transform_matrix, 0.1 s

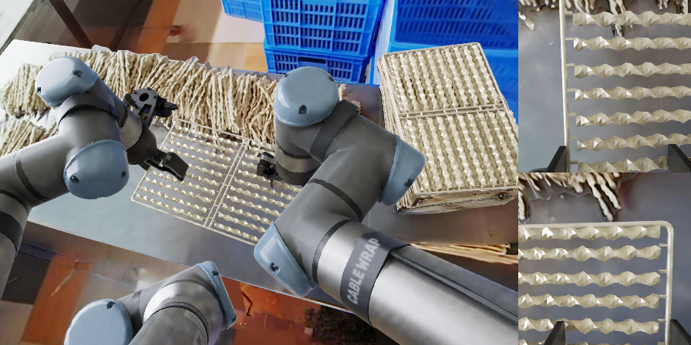R 335 58 133, 1 6 -100, -16 -99 -6, 88. L 329 342 136, 6 -8 -100, -16 -99 7, 88. Camera 73 0 757, 41 20 -89, 22 -97 -11
right matrix: 0.988 -0.157 0.012 0.335 -0.157 -0.985 0.064 0.058 0.002 -0.065 -0.998 0.133; gripper: 0.088
left matrix: 0.986 -0.157 0.056 0.329 -0.153 -0.985 -0.075 0.342 0.067 0.065 -0.996 0.136; gripper: 0.088

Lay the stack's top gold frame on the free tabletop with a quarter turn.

right matrix: 0.992 -0.122 0.014 0.332 -0.123 -0.990 0.074 0.076 0.005 -0.075 -0.997 0.117; gripper: 0.087
left matrix: 0.991 -0.123 0.061 0.316 -0.117 -0.990 -0.081 0.351 0.070 0.074 -0.995 0.119
